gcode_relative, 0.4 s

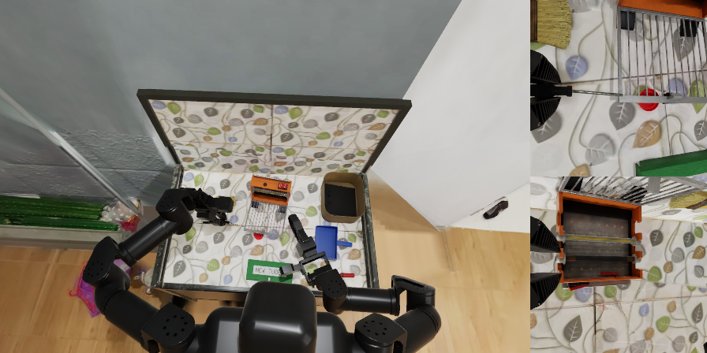R 431 -60 141, 90 43 -2, 3 -1 100, 21. L 426 218 83, -5 -34 -94, -99 14 0, 13. Camera 51 26 1262, 44 2 -90, 5 -100 0

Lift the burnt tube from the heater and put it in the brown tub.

T1 G91 G1 X34.6 Y37.0 Z-10.1 A-0.4 B-4.7 C-5.8 S20.3
T2 G91 G1 X-51.0 Y-17.3 Z7.3 A0.0 B0.0 C0.0 S0.0
